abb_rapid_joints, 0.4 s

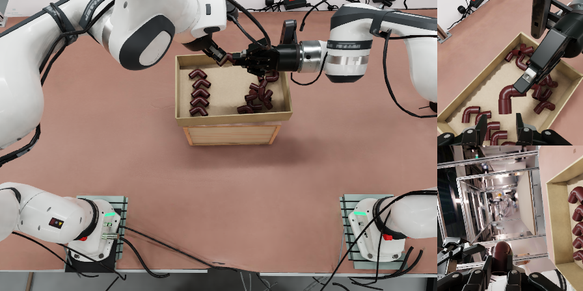R joints 14 1 20 -129 113 117 -38, 421 -7 408, 1 100 -2, -14 -2 -99, 22. L joints -18 -9 -28 -110 -4 126 -1, 406 57 455, 28 -29 -92, -72 -70 0, 41. Camera -55 34 1047, 32 2 -95, -1 -100 -2
T_ROB_R: MoveAbsJ [14.4,1.0,20.0,-129.3,112.7,116.6,-38.3], vmax, fine, tool0;
T_ROB_R: g_MoveTo 22.5;
T_ROB_L: MoveAbsJ [-18.4,-9.2,-28.2,-110.4,-4.3,125.7,-0.5], vmax, fine, tool0;
T_ROB_L: g_MoveTo 40.8;

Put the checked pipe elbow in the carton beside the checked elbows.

T_ROB_R: MoveAbsJ [14.4,1.6,20.0,-129.2,113.2,116.3,-39.7], vmax, fine, tool0;
T_ROB_R: g_MoveTo 0.0;
T_ROB_L: g_MoveTo 40.7;
